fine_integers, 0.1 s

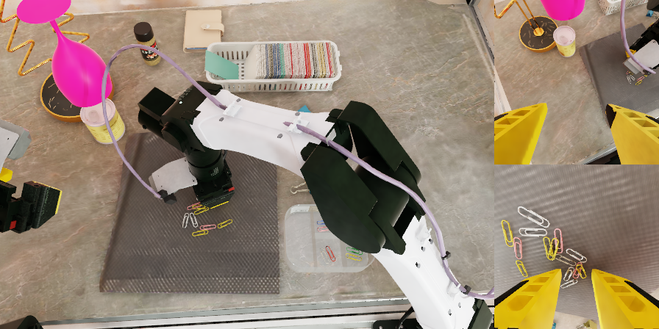R 283 46 20, 0 -1 -100, 94 34 0, 40. L 234 304 165, 52 -25 -82, -42 -91 1, 79. Camera -21 -11 703, 45 -1 -89, -5 -100 -1
28252,4618,2026,18056,25630,-31,3978,23424,30354,16529,28036,-6145,8801,7901

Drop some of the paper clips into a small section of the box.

28391,4361,1259,18270,25468,-31,3868,23424,30354,16528,28036,-6145,8800,7975
